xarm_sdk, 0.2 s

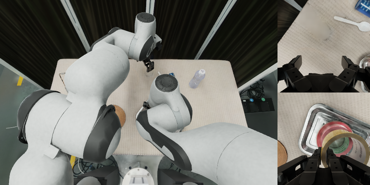R 391 -59 132, 0 0 -100, -20 -98 0, 10. L 662 10 130, 0 0 -100, -75 -67 0, 85. Camera 187 15 865, 38 2 -92, 5 -100 0
right.set_servo_cartesian([391.3, -58.9, 132.1, -179.9, 0.2, -11.7])
right.set_gripper_position(102)
left.set_servo_cartesian([662.4, 9.7, 129.9, 179.8, 0.0, -48.2])
left.set_gripper_position(848)

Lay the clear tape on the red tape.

right.set_servo_cartesian([391.5, -58.7, 131.9, -179.9, 0.2, -11.7])
right.set_gripper_position(0)
left.set_servo_cartesian([659.1, 12.2, 131.8, 179.8, 0.0, -48.0])
left.set_gripper_position(850)
